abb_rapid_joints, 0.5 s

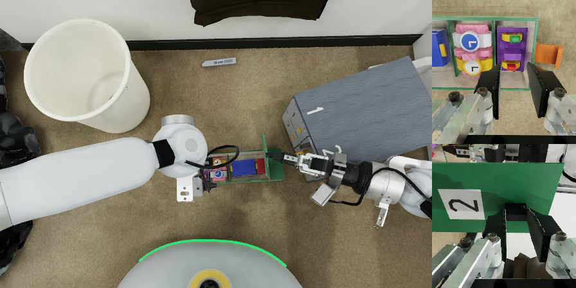R joints -38 46 -36 62 -80 32 53, 402 -76 241, 25 96 -14, -1 14 99, 22. L joints 4 -65 76 -76 40 -16 52, 386 109 88, 1 1 -100, -9 100 1, 29. Camera 306 1 860, 19 8 -98, 3 -100 -7
T_ROB_R: MoveAbsJ [-37.7,45.9,-36.4,61.7,-79.6,32.1,53.1], vmax, fine, tool0;
T_ROB_R: g_MoveTo 21.8;
T_ROB_L: MoveAbsJ [4.0,-64.7,76.1,-76.2,40.2,-15.9,52.4], vmax, fine, tool0;
T_ROB_L: g_MoveTo 28.7;

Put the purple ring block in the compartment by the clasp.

T_ROB_R: g_MoveTo 8.5;
T_ROB_L: MoveAbsJ [1.9,-53.4,78.7,-88.0,45.5,-17.6,49.4], vmax, fine, tool0;
T_ROB_L: g_MoveTo 29.0;
